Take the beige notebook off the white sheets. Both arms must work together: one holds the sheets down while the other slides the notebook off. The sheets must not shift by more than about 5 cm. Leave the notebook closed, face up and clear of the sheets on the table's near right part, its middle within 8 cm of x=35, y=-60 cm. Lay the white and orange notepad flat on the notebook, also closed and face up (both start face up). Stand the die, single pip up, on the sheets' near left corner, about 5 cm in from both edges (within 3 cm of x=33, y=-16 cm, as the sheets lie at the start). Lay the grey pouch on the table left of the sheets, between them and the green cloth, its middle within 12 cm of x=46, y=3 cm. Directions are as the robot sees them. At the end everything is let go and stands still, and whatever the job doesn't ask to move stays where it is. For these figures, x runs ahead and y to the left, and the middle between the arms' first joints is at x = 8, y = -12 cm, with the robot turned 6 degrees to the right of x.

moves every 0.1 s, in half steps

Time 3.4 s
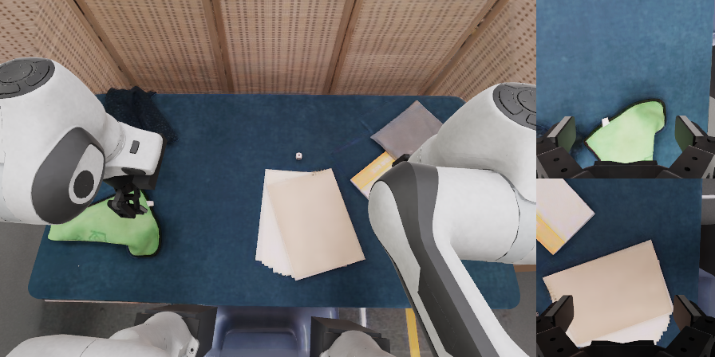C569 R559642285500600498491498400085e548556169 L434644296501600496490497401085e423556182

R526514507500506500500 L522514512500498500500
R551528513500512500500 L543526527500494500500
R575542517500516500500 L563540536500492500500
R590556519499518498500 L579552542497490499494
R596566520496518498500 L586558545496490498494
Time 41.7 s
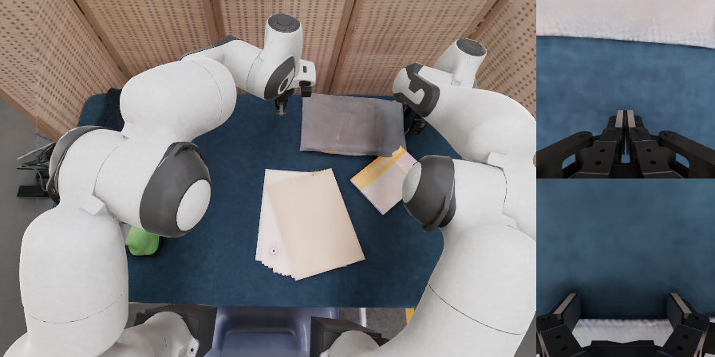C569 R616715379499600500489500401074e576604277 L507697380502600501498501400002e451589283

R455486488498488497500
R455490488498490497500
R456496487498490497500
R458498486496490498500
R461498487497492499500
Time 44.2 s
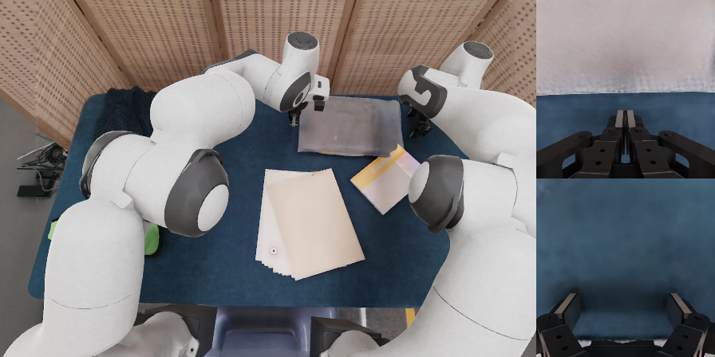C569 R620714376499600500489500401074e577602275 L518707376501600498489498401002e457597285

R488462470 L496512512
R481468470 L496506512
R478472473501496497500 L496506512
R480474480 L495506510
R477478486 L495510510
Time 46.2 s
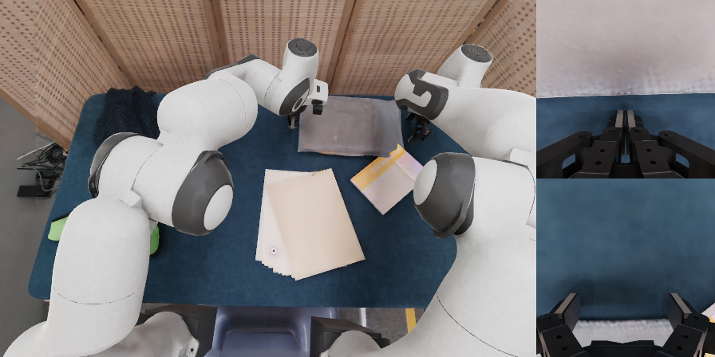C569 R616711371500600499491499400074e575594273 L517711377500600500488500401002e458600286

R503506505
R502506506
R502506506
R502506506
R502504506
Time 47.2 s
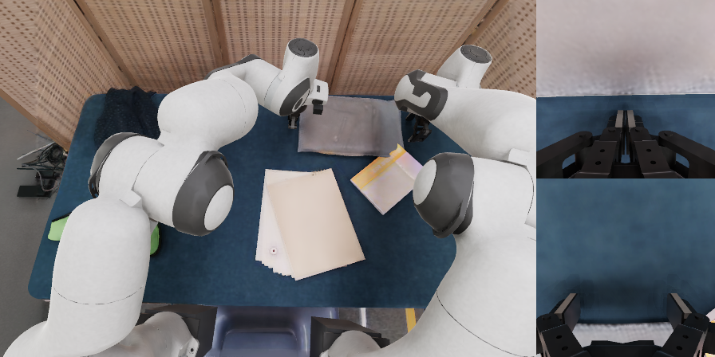C569 R616712371501600500491500400074e575595273 L517711377500600501489501401002e458600286

hold
hold
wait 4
R499506498 L501492497
R499512498 L500486496
R499516498 L500484496
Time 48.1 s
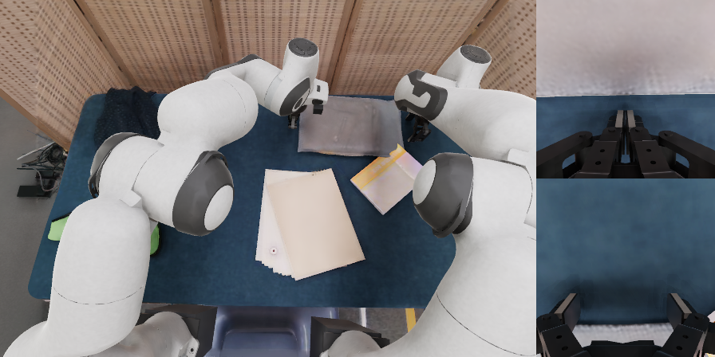C569 R616713371500600499491499400074e575595273 L517711377500600501489501401002e458600286

R500520500 L498482494
R498518501 L502484492
R498514504 L505486490
R496506505 L507486488
R493504504 L511486488
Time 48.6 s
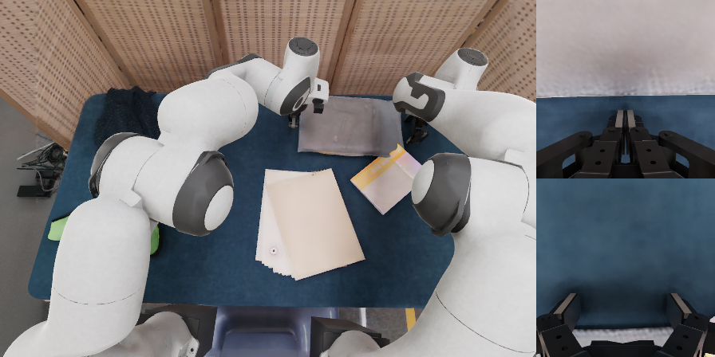C569 R616715371500600499491499400074e575596274 L518711378500600501489501401002e458600285

R490504504 L514486489
R488504503 L514488489
R485502502 L514490489
R482502502 L512492490
R482502502 L512492490
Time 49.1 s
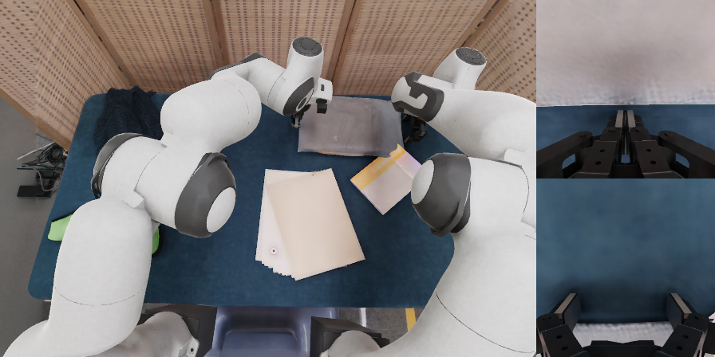C569 R614715371500600499490499400074e575596274 L520710377501600502489502401002e459600285

R481502500 L512494490
R481502500 L514496489
R480502498 L515496490
R480502498 L515498490
R479502497 L515500493
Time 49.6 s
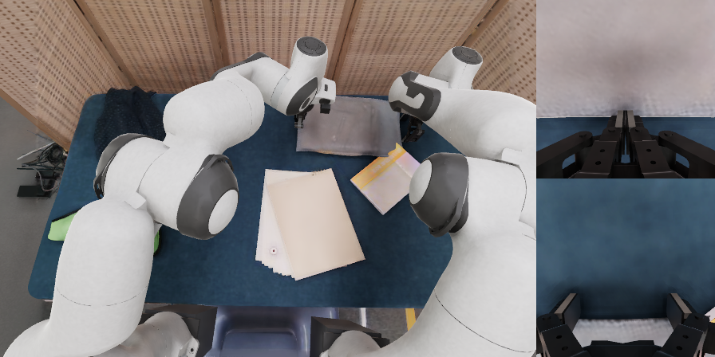C569 R612715372500600499491499400074e575596274 L522709377500600502489502401002e460600285

R483502496 L510500494
R487502494 L506502494
R491502494 L504500495
R491502494 L501500494
R491502494 L501500494
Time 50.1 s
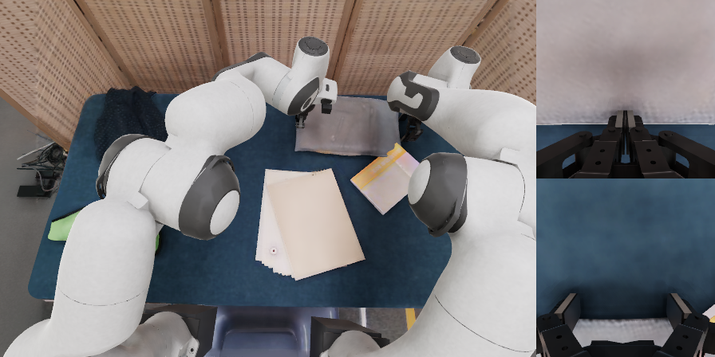C569 R611715372500600499491499400074e574596274 L523709376500600501489501401002e460600285

R491502494 L504500495
R491502494 L505500497
R492502491 L505500497
R494500490
R494500490
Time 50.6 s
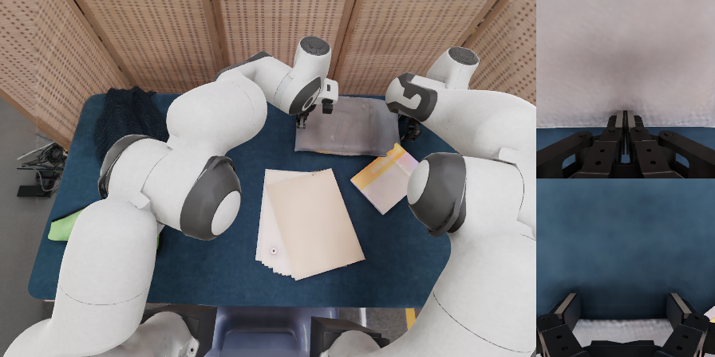C569 R611715373501600500491500400074e574596274 L523709376500600501489501401002e461601285

R494500490
R494500490
R495500492
R495500492
R496500493
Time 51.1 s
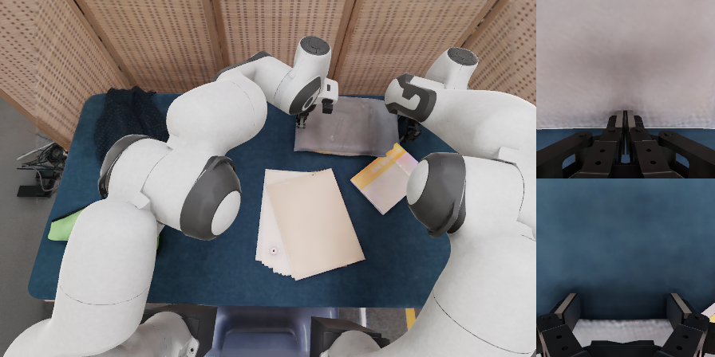C569 R611715372501600500491500400074e573595274 L523709376500600501489501401002e461601285

R497500495
R497500495
R498500497
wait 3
L499484498
L497466499
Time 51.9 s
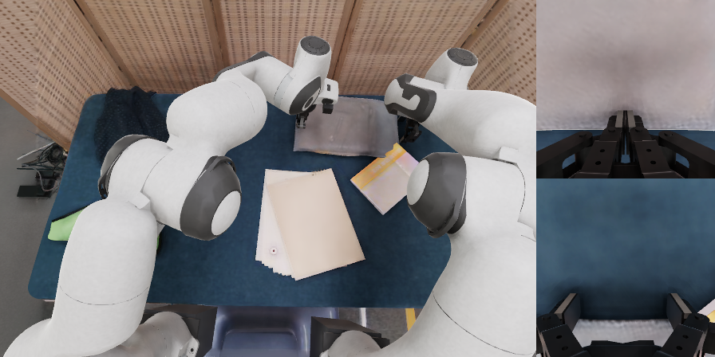C569 R610715372501600500491500400074e573595274 L524709376500600501489501401002e460601285

L481462500
L464460499
L446470497
L435482491
L444490486
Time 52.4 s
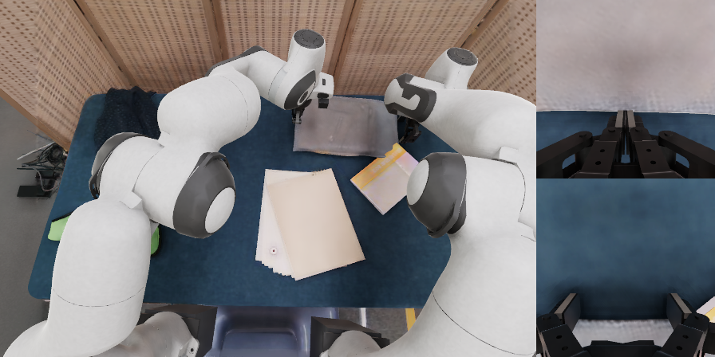C569 R610715371501600499491499400074e573595274 L519706378500600501491501400002e458599285

L460502482
L475508483499506498499
L487508483499506498499
L489506486501506497499
L492506491501506497499
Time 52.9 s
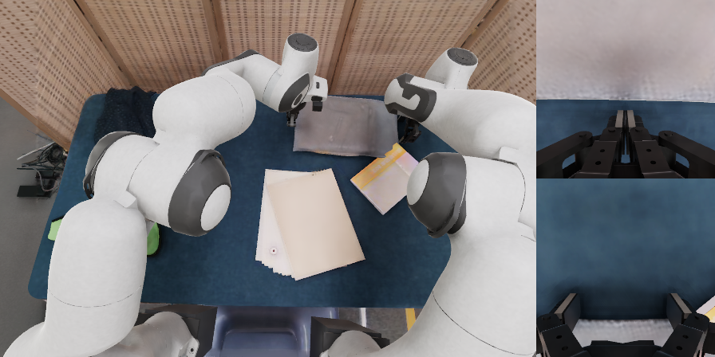C569 R610715371500600499491499400074e573595274 L516708377499600499491499400002e457598285

L491506494501506497499
L491506494501506497499
L491510496501506497499
L492512498502506496499
L493514500502506496499
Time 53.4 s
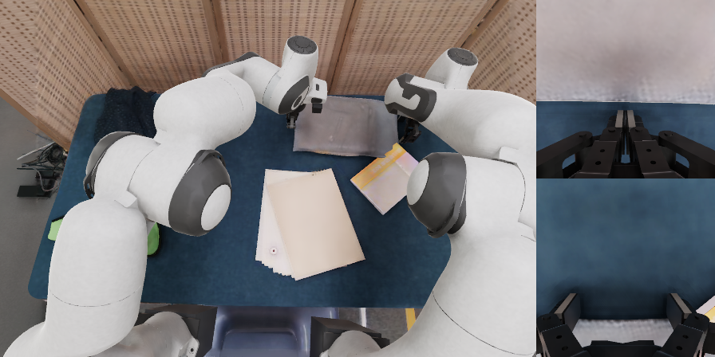C569 R610715371500600499490499400074e573595274 L516710376499600499491499400002e457598285

L493514500502506496499
L490510499502506499499
L490506499502506499499
L491502501502506499499
L491500501503506498499
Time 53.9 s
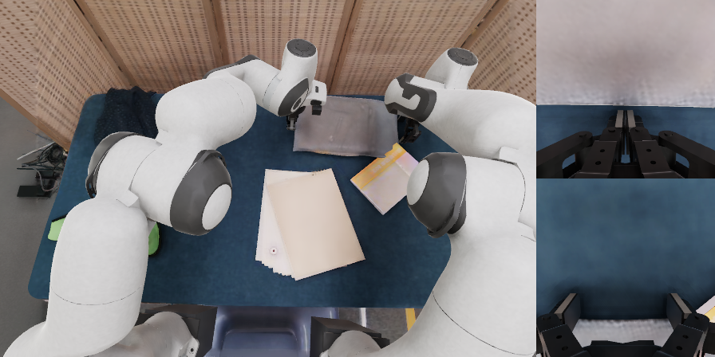C569 R610715371500600499490499400074e573595274 L516712376499600499491499400002e457599286

L491498501503506498499
L491500501502506499499
L488498500
L490496499
L493496500
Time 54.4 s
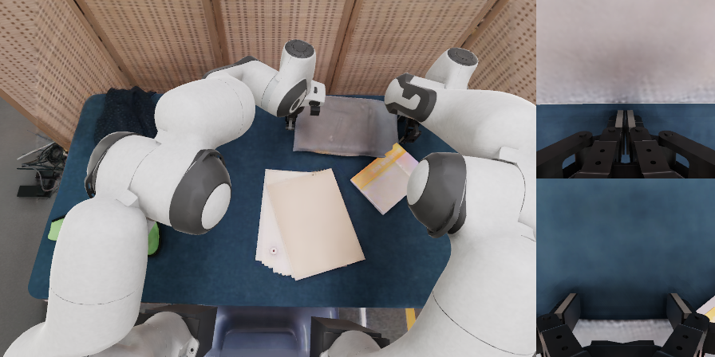C569 R610715371500600499491499400074e573595274 L515712377500600500488500401002e457599286

L496494498
L500494496
L500492496
L500494496
L500496496
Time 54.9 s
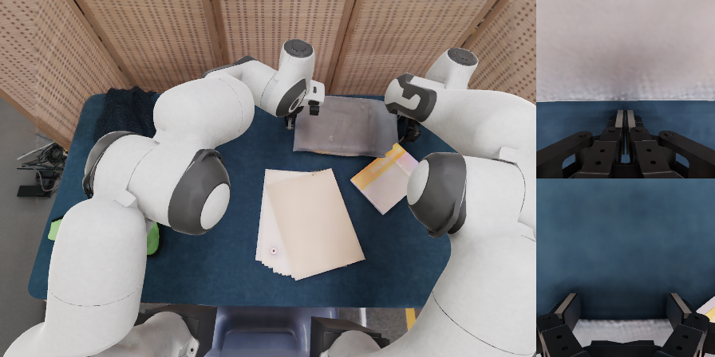C569 R610715371500600499491499400074e573595274 L515712376500600500488500401002e457598285

hold
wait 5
R497502502 L502498499
R493502500 L500496496
R488502500 L502496496
R487502501 L502496496
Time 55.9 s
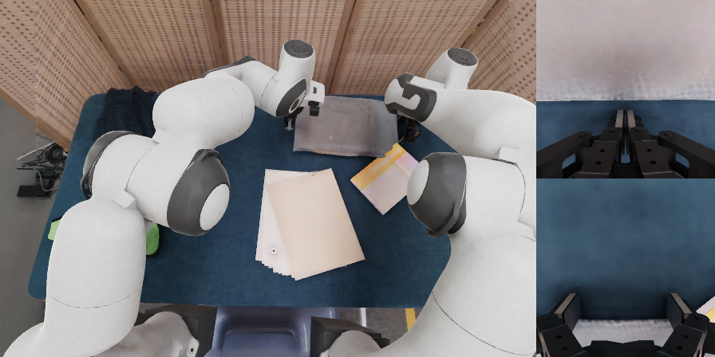C569 R610715371500600499491499400074e573595274 L515711376500600499488499401002e457597285

R482502502 L505496497
R479502504 L506498498
R476502503 L508498497
R472502504 L509498499
R472502504 L509498499
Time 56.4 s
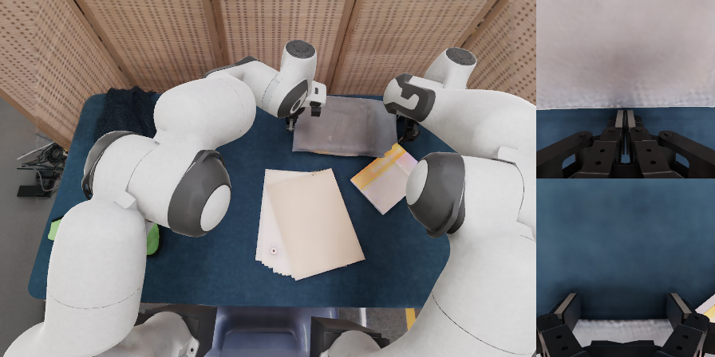C569 R609715372500600499491499400074e573595274 L516711375500600499488499401002e457597285

R472500501 L510498501
R472500501 L513498501
R471500502 L516498499
R468500502 L519498500
R468500502 L522498500
R468500502 L522498500
R468500502 L522498500
R468500502 L522498500
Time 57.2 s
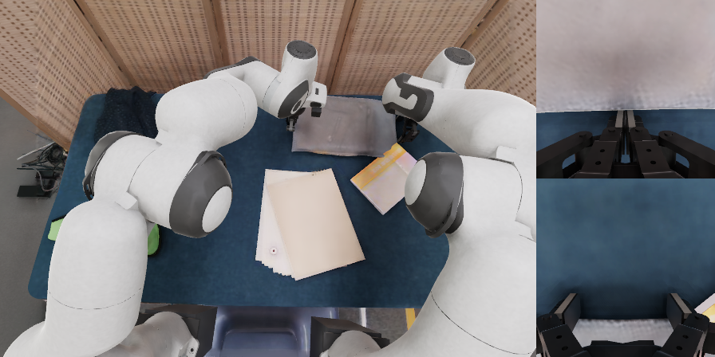C569 R608715372501600499492499400074e572595274 L516711375499600500487500401002e458597285

R469502500 L523498499
R471500499 L523498499
R471500499 L523498499
R471500499 L523498502
R471502499 L521498503
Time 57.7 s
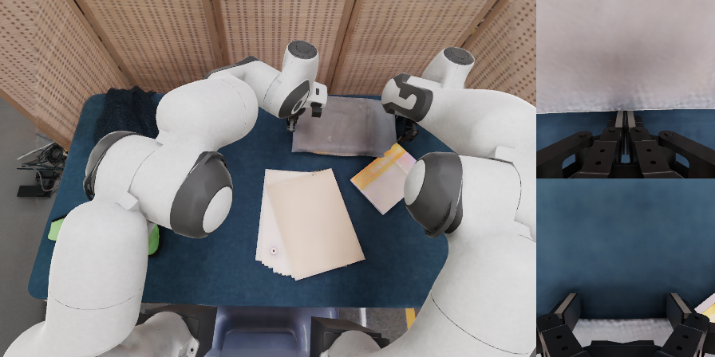C569 R608715372501600499492499400074e572595274 L516711374498600499488499401002e458597284

R471502499 L521498503
R471500499 L521498503
R471500499 L522498505
R471500499 L522498505
R471502499 L522498505
R471498499 L522490505
R471496499 L522482505
R471490499 L522474505
R471486499 L522468505
R471474499 L521460503
R471464499 L523454502
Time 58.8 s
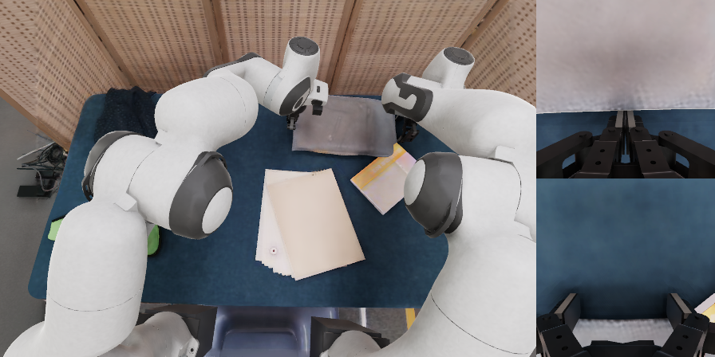C569 R608715372501600499492499400074e572594274 L516708375498600499488499401002e458596284

R471446499 L523446502
R468430499 L522438500
R469422496 L521442499
R470422493 L519446497
R467438490 L520464494500498496499
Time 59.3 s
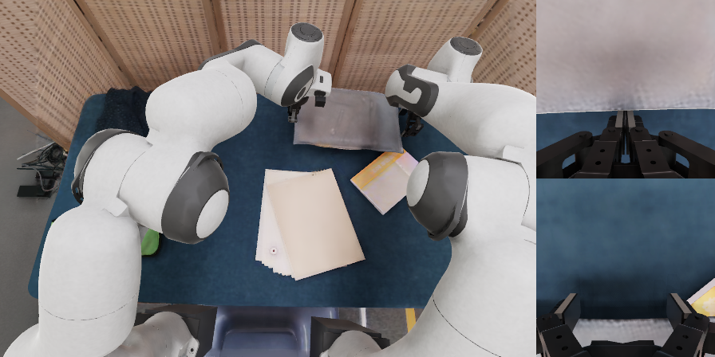C569 R609707374501600501492501400074e571592272 L516699376498600500488500401002e457592282

R468456487 L519480493
R468470487 L519494493498498494499
R467478485 L518500491498498494499
R467480485 L518502491498498494499
R467480485 L518500491
R468478487 L519500493
R468478487 L519500493
R468478487 L517500494
R468478487 L517500494
R468478487 L517500494
R468478487 L517500494
R468478487 L517500494
R500500500500500500500 L500500500500500500499
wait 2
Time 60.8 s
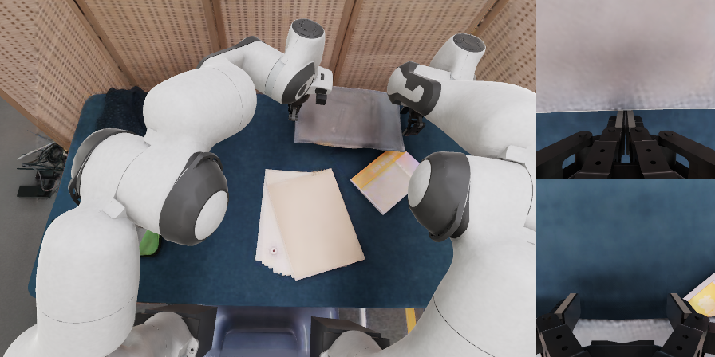C569 R609706373501600500492500400074e571591272 L516697376498600501488500401002e457591282

R499496503
R498490504
R497488507
R497488507
R498490504
